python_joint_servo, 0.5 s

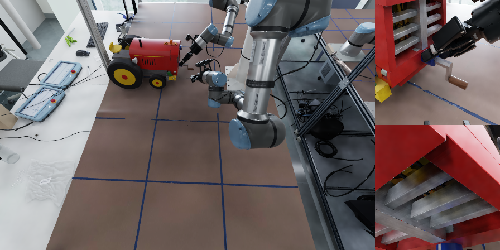R joints 16 -59 91 -41 62 89, 460 -4 129, 69 41 -59, -4 -80 -60, 47. L joints -17 -101 -99 -167 -82 -20, 358 126 135, 41 -71 -58, -87 -50 0, 43. Camera 375 1114 1009, 2 -56 -83, -100 -3 0
right.servo_j([0.273, -1.027, 1.594, -0.712, 1.075, 1.549])
right.gripper.move(0.047)
left.servo_j([-0.301, -1.761, -1.727, -2.920, -1.431, -0.350])
left.gripper.move(0.043)

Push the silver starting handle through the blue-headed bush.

right.servo_j([0.273, -1.026, 1.594, -0.712, 1.075, 1.548])
right.gripper.move(0.006)
